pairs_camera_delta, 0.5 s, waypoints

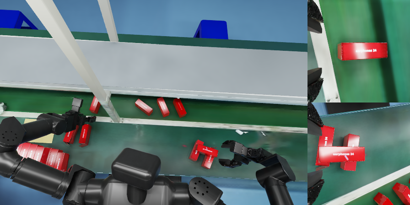R 368 278 1069, -49 16 86, 31 -89 34, 64. L -419 84 1239, 10 -7 99, 97 25 -8, 64. Camera 1277, 1 -35 -94

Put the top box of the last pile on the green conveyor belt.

R: position x=-35 y=-5 z=+30 rotation rx=+0.4 ry=+0.1 rz=+0.0 grip=-1 | L: position x=+0 y=+0 z=+0 rotation rx=+0.0 ry=+0.4 rz=-0.1 grip=-1
